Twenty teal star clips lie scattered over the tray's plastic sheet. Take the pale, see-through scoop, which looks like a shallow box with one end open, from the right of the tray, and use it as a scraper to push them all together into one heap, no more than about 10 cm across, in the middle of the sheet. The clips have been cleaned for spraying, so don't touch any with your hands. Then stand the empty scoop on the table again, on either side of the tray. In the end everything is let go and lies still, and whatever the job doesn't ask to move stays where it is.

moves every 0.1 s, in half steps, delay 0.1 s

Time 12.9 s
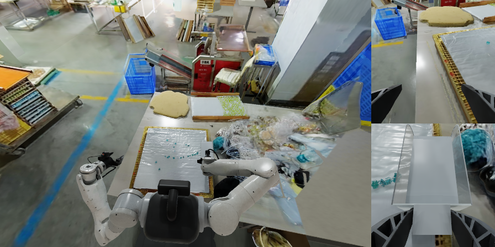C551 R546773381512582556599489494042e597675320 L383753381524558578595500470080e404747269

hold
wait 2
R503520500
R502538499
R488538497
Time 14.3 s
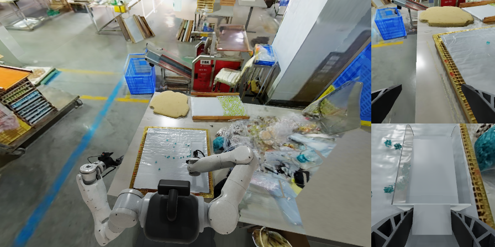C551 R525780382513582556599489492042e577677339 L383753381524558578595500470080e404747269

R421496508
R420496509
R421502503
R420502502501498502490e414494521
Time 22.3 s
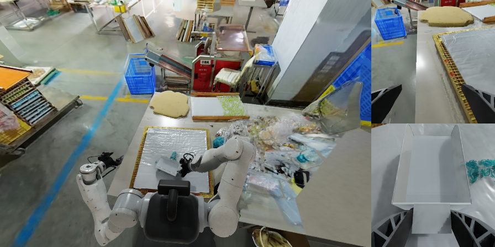C551 R494777362445582516540509591042e563654337 L383753381524558578595500470080e404747269

R519518543
R526508560
R524502557e517516500
R517500540e517512500
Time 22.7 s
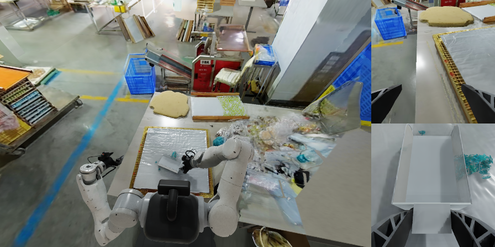C551 R498780371445582516539509591042e564657338 L383753381524558578595500470080e404747269

R502484513
R497470500
R512464493501512502490
R535466494503526500490
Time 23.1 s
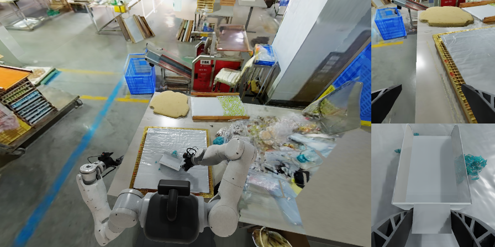C551 R500777373445582517541509591042e567657336 L383753381524558578595500470080e404747269

R574480486504546499490
R598490478504560499490
R608498471502566499490e590506437
R604496473503566500490e588514433
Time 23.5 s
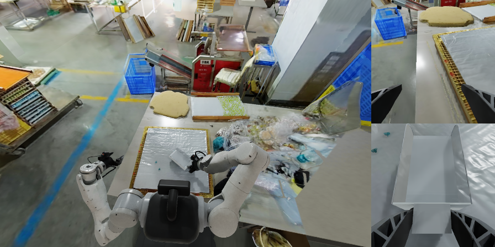C551 R516775370457582536570505571042e577653328 L383753381524558578595500470080e404747269

R578496478501552502490
R555496484501536502490
R526496496501516502490
R507498500
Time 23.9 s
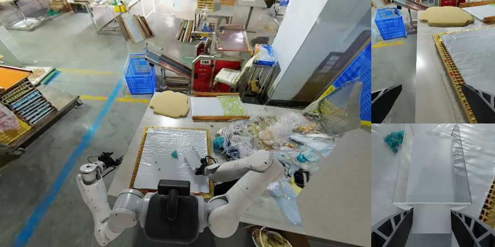C551 R530774366470582549588504547042e588654319 L383753381524558578595500470080e404747269

hold
hold
hold
R522500496502514499490
R546500491500528497490
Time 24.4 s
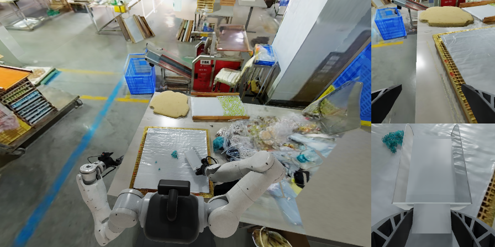C551 R532774366472582550590504543042e590655317 L383753381524558578595500470080e404747269

R581502475500550497490
R608500471503566498490
R614510466500568497490
R613516472500562497490e549538445
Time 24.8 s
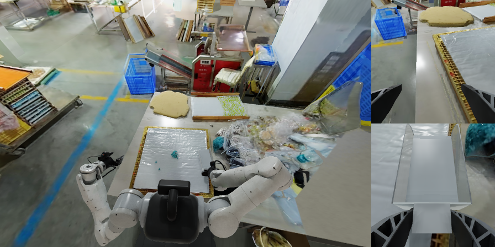C551 R551775361495582557600501507042e595657311 L383753381524558578595500470080e404747269

R600538484500540500490e543544457
R583556499501522502490
R553576508500510500490
R519592506
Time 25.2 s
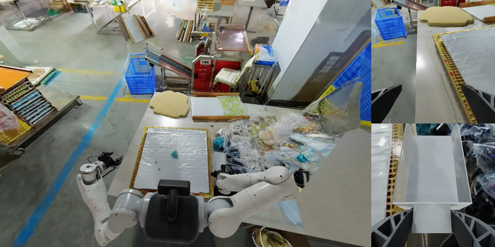C551 R569783360510581558598500482042e602665305 L383753381524558578595500470080e404747269

R502586493
R503574480494500499490e500558524
R499546486e501538514
R502528489
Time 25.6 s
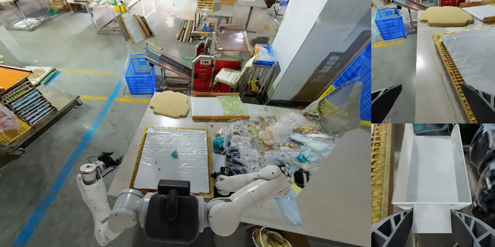C551 R570796361510581558598501481042e603676311 L383753381524558578595500470080e404747269

R501514494
R502506499
hold
hold
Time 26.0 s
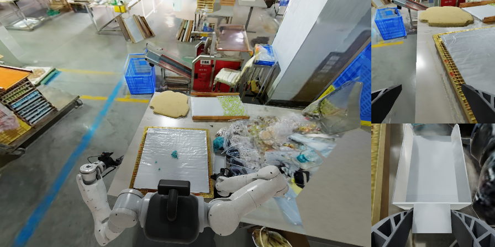C551 R571799360511582557598500481042e603678311 L383753381524558578595500470080e404747269

hold
R498500501500500500514
R498500501500500500514
R500500500500500500513
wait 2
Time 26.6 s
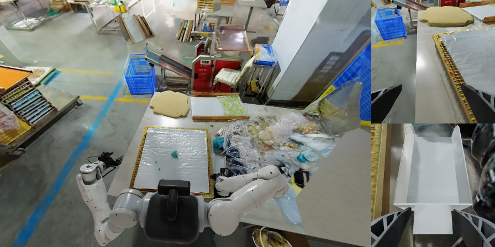C551 R570799361511581557598500481055e603678312 L383753381524558578595500470080e404747269

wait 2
R500486500
R500470500
R497440502
R498416507
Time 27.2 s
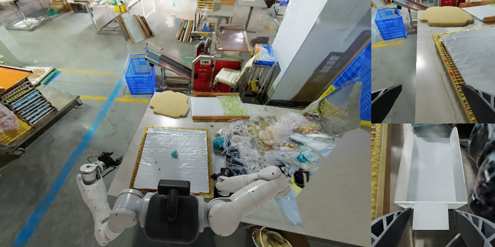C551 R571796359511582555598499481056e603675309 L383753381524558578595500470080e404747269

R496416515
R497426522506500501500e508460450
R495456516e505482469
R495478514506500501500
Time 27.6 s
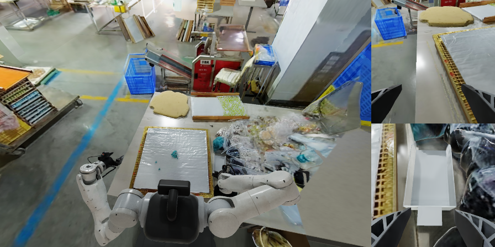C551 R571784359511583555598499481056e605667301 L383753381524558578595500470080e404747269

R497494502
hold
R497498502
hold
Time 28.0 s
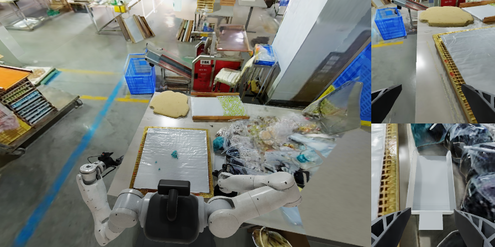C551 R571781360511582556598499481056e605666299 L383753381524558578595500470080e404747269

hold
hold
hold
hold
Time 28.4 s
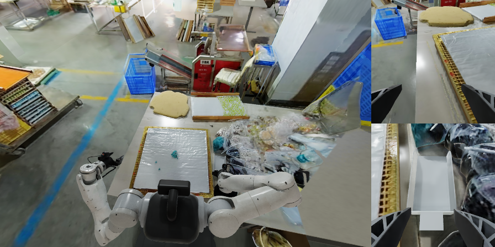C551 R571781360511582557598500481056e605666299 L383753381524558578595500470080e404747269

hold
hold
hold
hold
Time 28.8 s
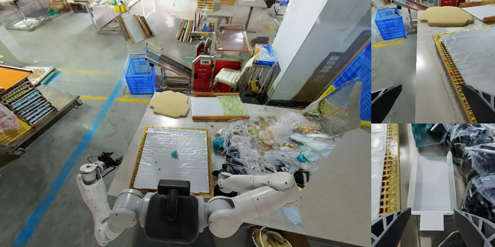C551 R571781360511582557598500481056e605666299 L383753381524558578595500470080e404747269

hold
hold
hold
hold
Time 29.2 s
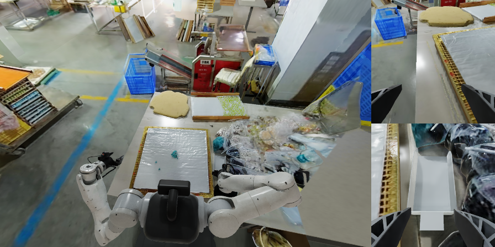C551 R571781360511582557598500481056e605666299 L383753381524558578595500470080e404747269

done
